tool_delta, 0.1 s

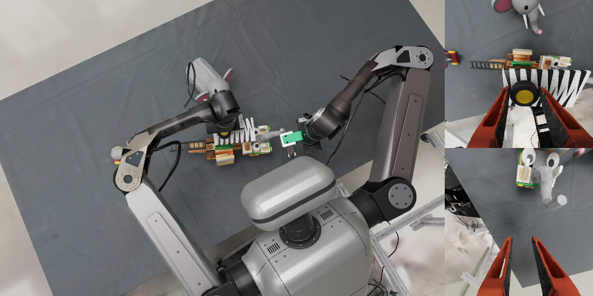R 257 1051 251, -5 100 7, -21 -8 97, 31. L 2 1018 269, 0 100 3, 99 0 13, 44. Camera 1281, 0 98 21, 100 0 0

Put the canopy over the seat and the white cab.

R500500500500500500499 L499501502500498501487
